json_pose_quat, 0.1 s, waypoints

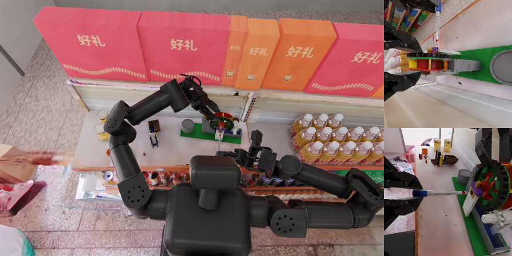R 291 -59 105, 31 66 -68, -5 -70 -71, 18. L 479 -38 179, -5 -68 -73, 100 -7 -1, 42. Camera -167 46 1088, 53 3 -85, 8 -100 1
{"right": {"position": [0.291, -0.059, 0.105], "rotation": [0.376, -0.913, 0.085, -0.133], "gripper": 0.018}, "left": {"position": [0.479, -0.038, 0.179], "rotation": [0.248, 0.680, 0.634, -0.272], "gripper": 0.042}}

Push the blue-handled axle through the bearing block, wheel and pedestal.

{"right": {"position": [0.291, -0.059, 0.106], "gripper": 0.004}, "left": {"position": [0.479, -0.037, 0.175], "rotation": [0.249, 0.680, 0.634, -0.272], "gripper": 0.031}}
